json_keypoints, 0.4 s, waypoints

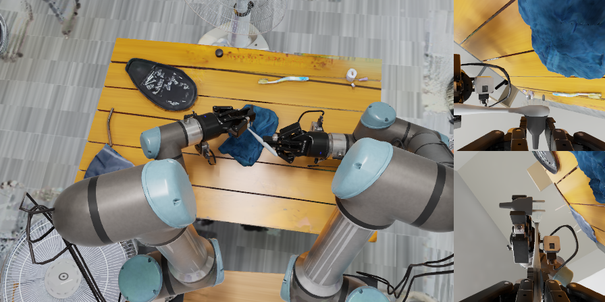R 404 2 169, -10 98 16, -59 7 -80, 11. L 489 64 148, 51 -77 -39, 65 64 -42, 26. Camera 73 -2 1207, 27 10 -96, 13 -99 -7
{"right": {"points": [415.9, -115.9, 149.5, 413.6, 0.8, 181.5, 395.0, 3.1, 156.2]}, "left": {"points": [427.9, 156.1, 193.9, 504.1, 78.5, 138.1, 474.4, 49.2, 157.3]}}

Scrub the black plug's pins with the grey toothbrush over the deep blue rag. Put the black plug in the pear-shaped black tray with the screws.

{"right": {"points": [417.2, -130.4, 144.5, 413.5, -12.7, 169.9, 401.7, -11.3, 153.8]}, "left": {"points": [428.2, 156.2, 193.9, 496.0, 70.4, 143.5, 482.8, 57.4, 152.0]}}
